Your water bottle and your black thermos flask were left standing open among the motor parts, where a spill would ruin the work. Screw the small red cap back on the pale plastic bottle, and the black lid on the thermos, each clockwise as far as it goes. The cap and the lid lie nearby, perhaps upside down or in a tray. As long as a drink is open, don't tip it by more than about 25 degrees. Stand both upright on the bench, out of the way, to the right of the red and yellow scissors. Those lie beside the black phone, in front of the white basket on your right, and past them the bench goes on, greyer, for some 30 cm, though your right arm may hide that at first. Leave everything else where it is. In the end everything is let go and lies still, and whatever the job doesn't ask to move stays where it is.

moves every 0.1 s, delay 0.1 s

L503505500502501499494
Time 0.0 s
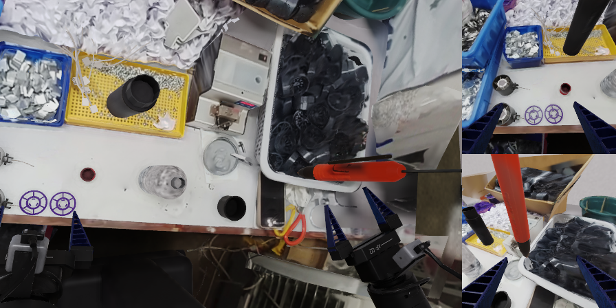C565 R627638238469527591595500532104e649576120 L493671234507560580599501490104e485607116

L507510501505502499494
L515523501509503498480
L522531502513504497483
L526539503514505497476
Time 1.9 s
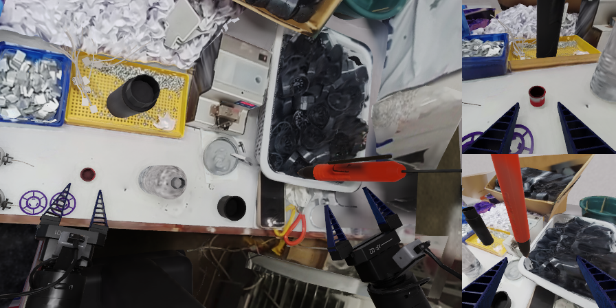C565 R627638238469527591595500532104e649576120 L512698243522524595597500477055e486626138

L504508521500500500491
L501505513
L499503505500499500460
L498500502500499500460
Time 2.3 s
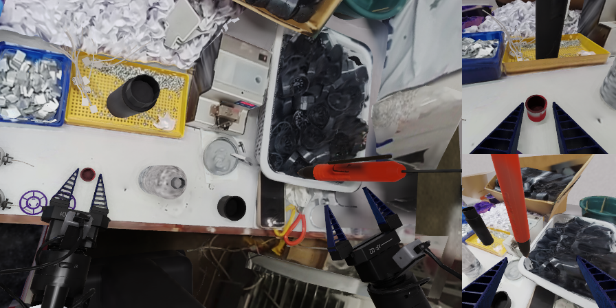C565 R627638238469527591595500532104e649576120 L514701250523524594597500477036e487630144

L498500501500499500472e495500501
L498500500500500500475e495500501
L501500500500501500475
L499501500499500501475
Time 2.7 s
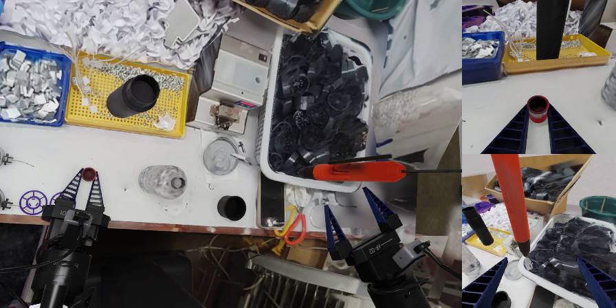C565 R627638238469527591595500532104e649576120 L514701251522524595597500477026e486630145

hold
hold
hold
hold
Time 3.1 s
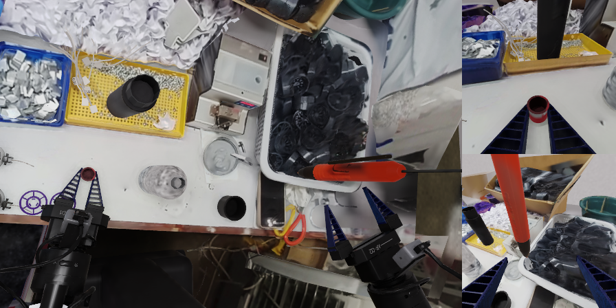C565 R627638238469527591595500532104e649576120 L513701251522524594597500477026e486629144

L500494499500500498490
L500487499500499497490
L500473498500499491490
L501462497500498486490
L503458496497499476490
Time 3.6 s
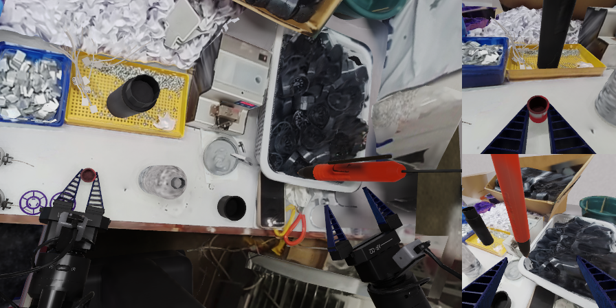C565 R627638238469527591595500532104e649576120 L513693250523523595597490479026e483627140

L505457496494500466490
L505459495492500460490
L508461494491501455490
R494503498500499500500 L509463495490502455490
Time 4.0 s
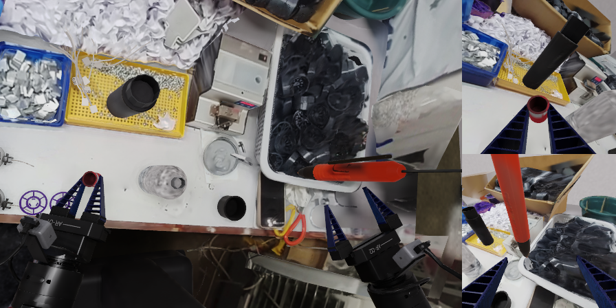C565 R627638238469527591595500532104e649577120 L514677248532517593577439485026e469620137

R487505496501497501500 L510463496489502455490
R472511491502494502490 L515467495486504456490
R462518487503491502490 L519471494484508458490
R453521484503489502485 L523473493481511460490
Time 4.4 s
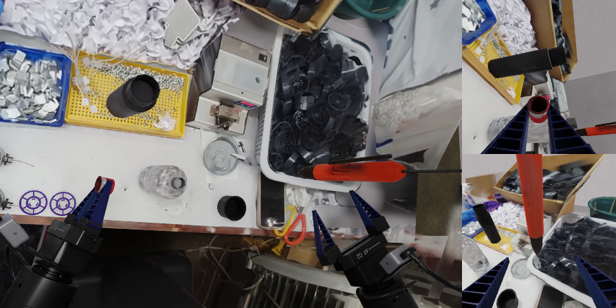C565 R618641235463524590592500538097e647580120 L519663245544508590519402500026e453613146

R449523483503489502489 L525476493479513461490
R447524485503489503490 L526476493479513460490
R448525488503489503495 L526477493479514460490
R448527495503489503504 L526480492479514461490
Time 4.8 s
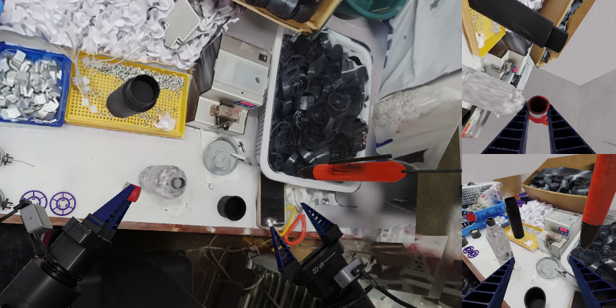C565 R597651228448519583585500553082e645589121 L529653242562501578461414532026e444609161

R448528501503490503500 L525480493479514462490
R448529506504490503511 L526485498478514465490
R448530508503490502508 L527489504479514467490
R452528509502491501512 L527495509481513473490
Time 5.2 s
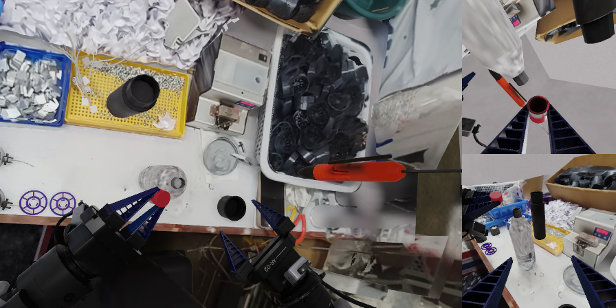C565 R576663228435513575576500565091e641605129 L540646241573485567433463565026e446612175

R456525508502492502509 L525502512484513478490
R469518505502494501507 L517502511489509485490
R480512503501496501500 L512502508494506492490
R491506501 L505501504497503496490
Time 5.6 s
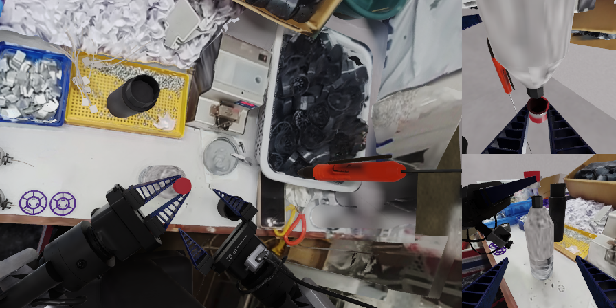C565 R561672231428509569569500572102e637617138 L548646245577476559439498579026e453618185

R497501500 L502500501
hold
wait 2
L502501500
L502503500
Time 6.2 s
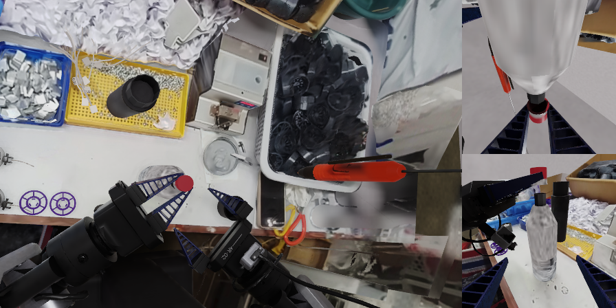C565 R559673231427509568568500573103e636618140 L549646246578476558440501580026e454618186

L501504499
L501505499
L501505500
L501504500
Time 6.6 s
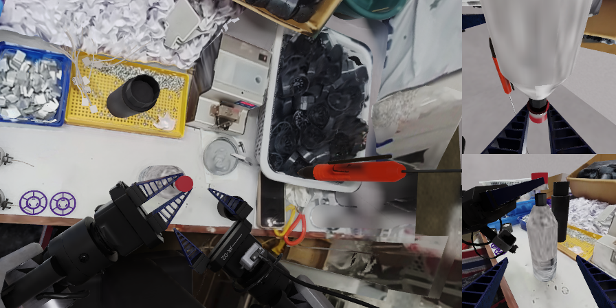C565 R559672231427509568568500573103e636618140 L549648245578475558440501580026e455619186

L501504500
L501504500
L500505500
L500504500
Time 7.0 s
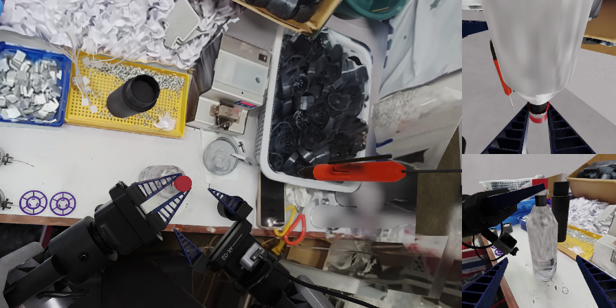C565 R559672231427509568568500573103e636618140 L550650245578475558440501580026e457620186

L501504500
L501504500
L501505500
L501503500
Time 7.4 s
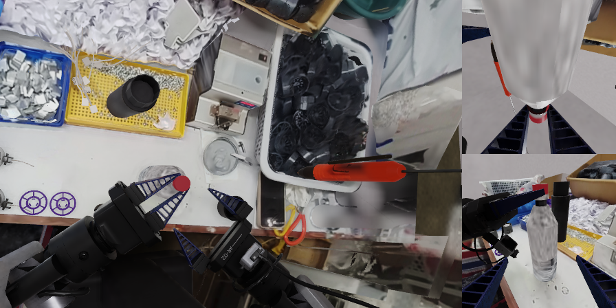C565 R559672231427509568568500573103e636618140 L550652245578475558440501580026e458621187

L500503500
L500504500
L501504500
L501504500
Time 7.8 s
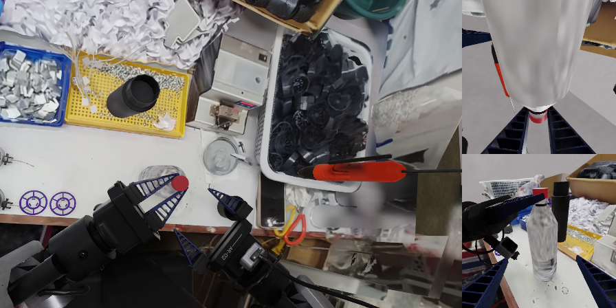C565 R559672231427509568568500573103e636618140 L549653245578475558440501580026e459622187

L501506500
L500506500
L500500500500500500490
hold
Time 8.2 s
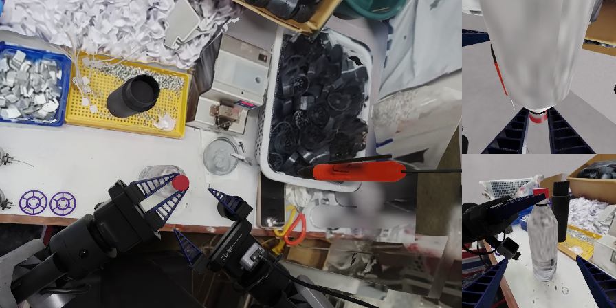C565 R559672231427509568568500573103e636618140 L550653246577473558440501580026e460623187

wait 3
L500501500500500500527
L500501500500500500527
L500500500500500500521
hold
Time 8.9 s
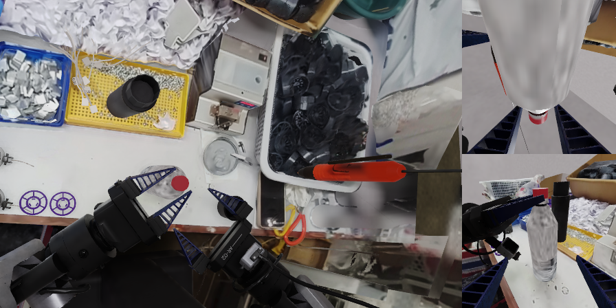C565 R559672231427509568568500573103e636618140 L550654246577474558440500580051e460623187

hold
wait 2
L500500500498502503500
L500500500497504507500
L500499500494509514500
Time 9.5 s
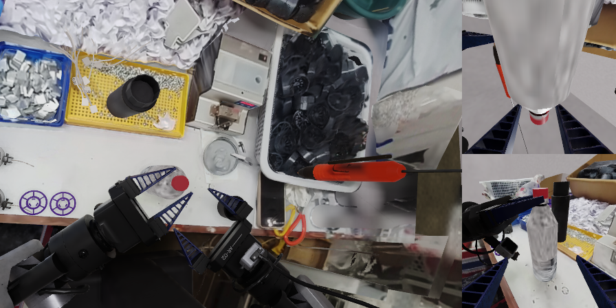C565 R559672231427509568568500573103e636618140 L550654245579478557442500581051e457620188

L501498499491512519500
L501494500491513521500
L503494498491514521500
L502494499490514522500
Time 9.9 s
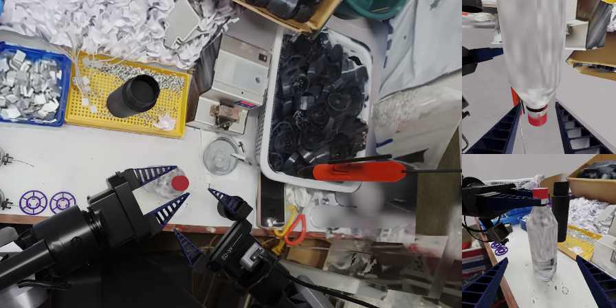C565 R559672231427509568568500573103e636618140 L549655245590514541459498591051e444601196

L501495499490513523500
L501494499491508524500
L501495499492504526500
R495501506 L501494498491501527500
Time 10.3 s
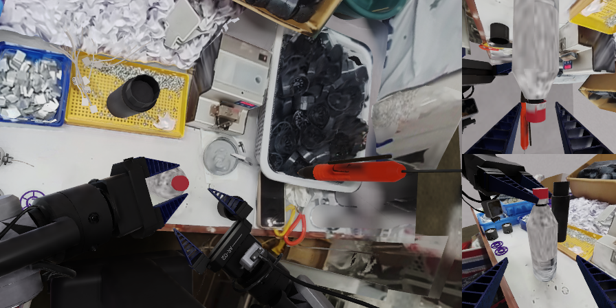C565 R559672231427509568568500573103e636618140 L549655245584548526470501595051e440584205

R490502512 L501493500492500528500
R481503521 L501492500493499527500
R475504527 L502491500493499527500
R475502526501500500487 L502492501492499528500
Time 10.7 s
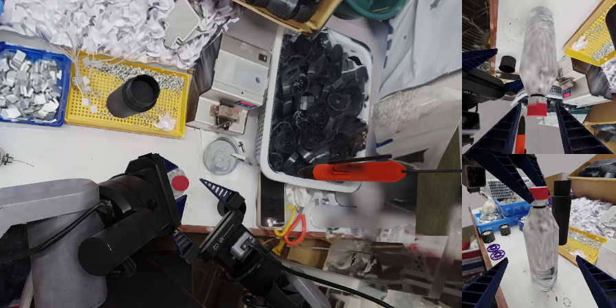C565 R553673237427509568568500573103e634622144 L547655244555582517467503594051e447577216

R478503522500500500487 L502493503493499528500
R484504515500500500487 L500494505493499528500
R489502510500500500493 L499494505493499527500
R495502504500500499460 L500495506496498519500
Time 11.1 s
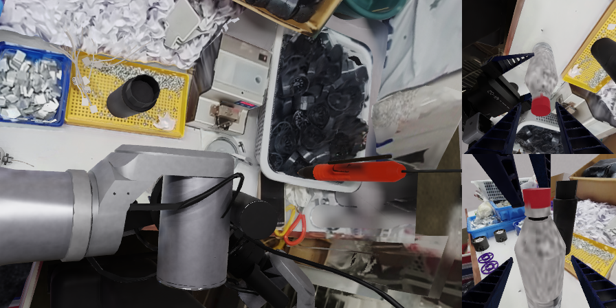C565 R545674245427508568568500573087e629627151 L547653243516599504464502593051e467572233

R499501501500500500460 L500497504497498513500
R500501500500500500460 L499499502498499507500
R500501500499501500460 L500499503
R500501500499501500460
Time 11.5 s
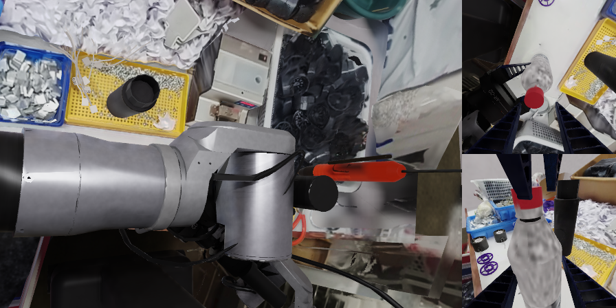C565 R544674246427508568568499573061e628628152 L547652244500600499462501593051e480569238

R500501500500500500460
hold
hold
hold
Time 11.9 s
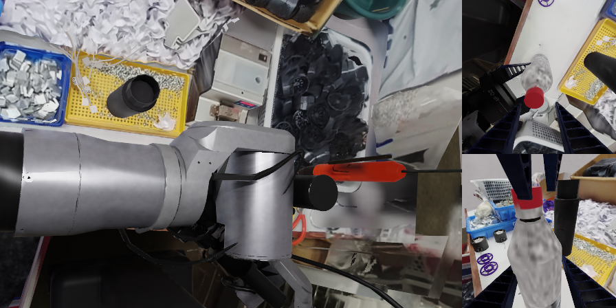C565 R544674246427508568568500573061e628628152 L546652244500600499463501593051e480569238

hold
R501501501 L500501500
R502501501499500501490 L499503500
R503501502497500501490 L499504500500500500495
R503501503497500501490 L499506500500500500495
R501501502498500501490 L500505500500500499494
R501501502 L501504499
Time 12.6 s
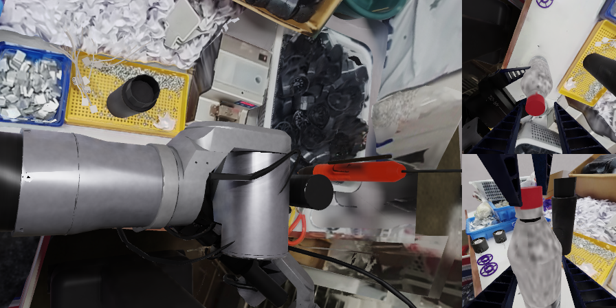C565 R545674247427509568569503573061e629628153 L546654244500600500462500593046e480570238

L500502499500500500460
L501501499500500500460
L501501499500500500471
L501501499500500500475
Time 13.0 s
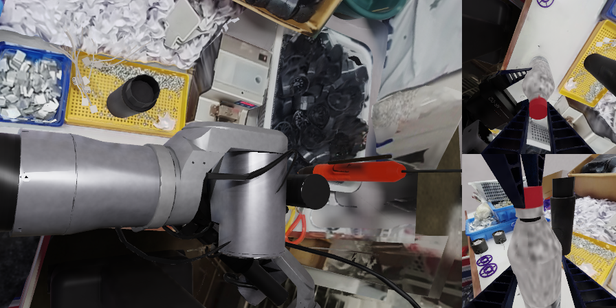C565 R545674248427509568569504573061e630628154 L546654244500600499462500593026e480570238

L501501500500500500475
L501501500500500500475
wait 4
L500500500500506500490
L500501500500512500490
L500502500500522499490
L500503500500529499490
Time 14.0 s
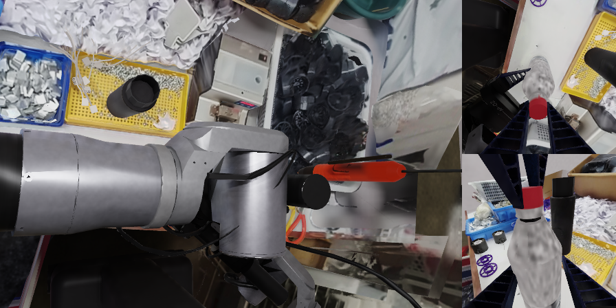C565 R545674248427509568569504573061e630628154 L546654244499600500477500597026e480571238

L500503500499534500490
L500503500499539500490
L501503500500540500490
L501503500500539500490
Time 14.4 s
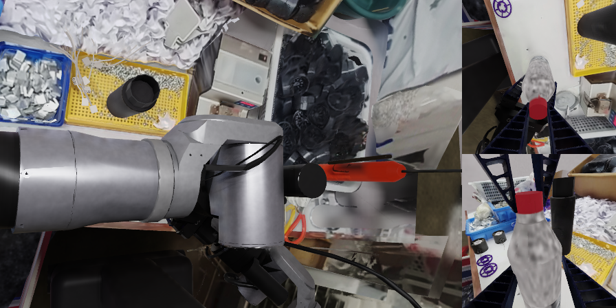C565 R545674248427509568568504573061e630628154 L546655244500600500533500595026e480571238

L501503499500539500490
L501502499500540500490
L501502499499540501490e505507500
L500502499499539501490e505508500
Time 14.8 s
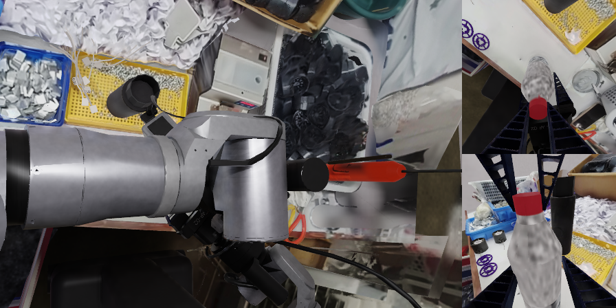C565 R545674248427510568568504573061e630628154 L546656245500600501582500558026e482572238

L501502498499539500490
L501502498499540500490
L500502498500540500490
L500502498500540500490
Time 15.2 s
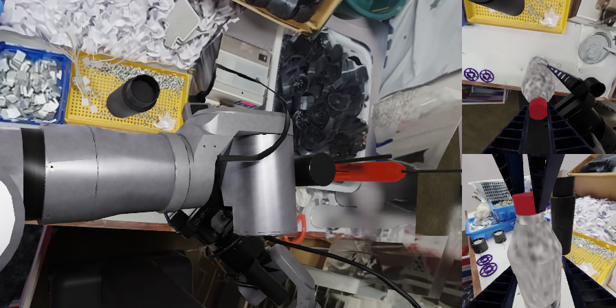C565 R545674248427510568568504573061e630628154 L546656246500600501600500500027e484573239

L500500500500500500490
L500500500500500500490
L500500500500513500490
L500500500500504500490
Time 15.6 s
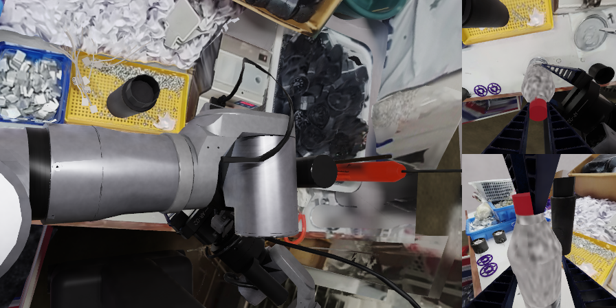C565 R545674248427509568568504573061e630628154 L547656246500600501598500478026e485572239

hold
hold
L500500499500510500490
L500501499500520500490
L500500500500500500490
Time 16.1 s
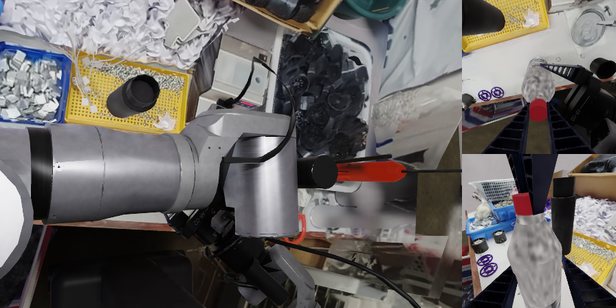C565 R545674248427509568568504573061e630628154 L547656246501600502593500462026e485572239

L500500500500500500490
L500500500500507500490
hold
hold
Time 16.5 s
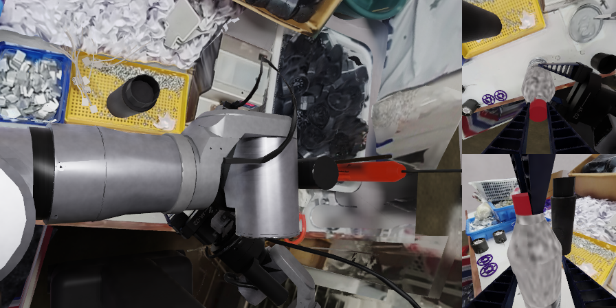C565 R545674247427509568568504573061e630628154 L547656246501600502593500462026e485572239

hold
L500499500
L500498500
L500497500
L500500500
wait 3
L500500500500500500522
L500500500500500500522
L500500500500500500517
hold
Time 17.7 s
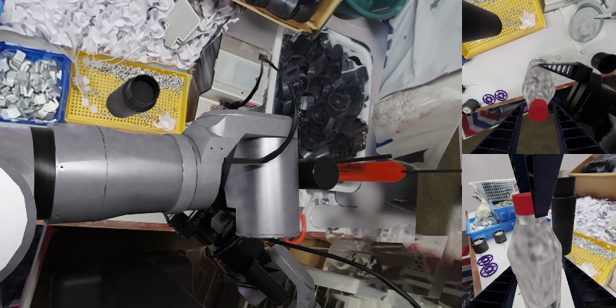C565 R545674247427509568568504573061e630628154 L547656246501600502593500462045e485572239

hold
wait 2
L500494500
L500488500
L500473501500498500500
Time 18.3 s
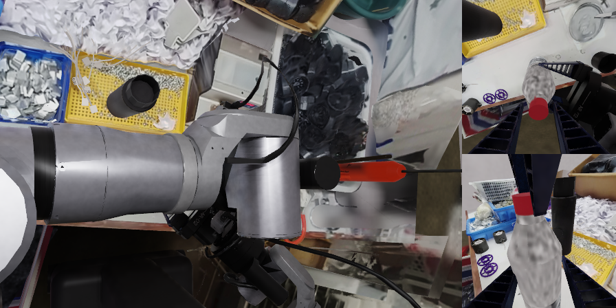C565 R545674247427509568568504573061e630628154 L547654246500600501593500462046e485571239

L500463501500496500500
R502496499 L499462503501486499500
R504491499 L495465502501477499500
R512481495500501501490 L492471502501466500500
